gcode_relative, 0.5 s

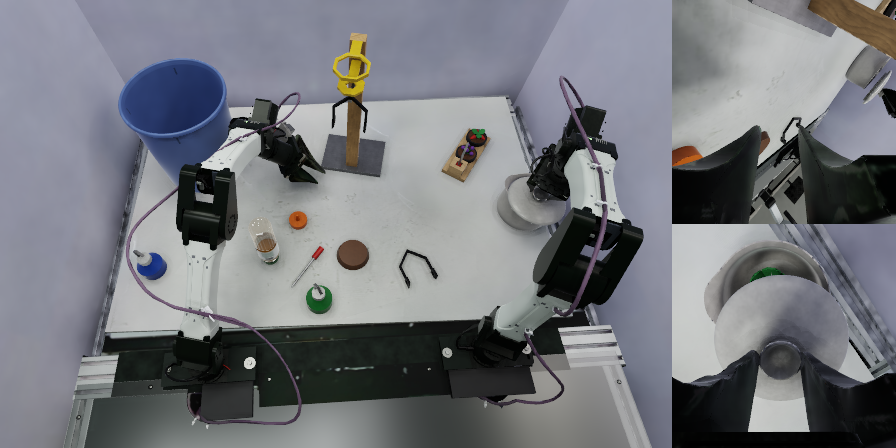R 335 -478 143, 36 -30 -88, -63 -78 1, 38. L 458 55 75, 10 -72 -69, 29 -64 71, 32. Camera -158 35 957, 47 -2 -88, -5 -100 0

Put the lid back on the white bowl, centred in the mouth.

T1 G91 G1 X0.0 Y0.0 Z0.0 A0.3 B0.2 C0.1 S0.0
T2 G91 G1 X0.0 Y0.0 Z0.0 A0.0 B0.0 C0.0 S31.6
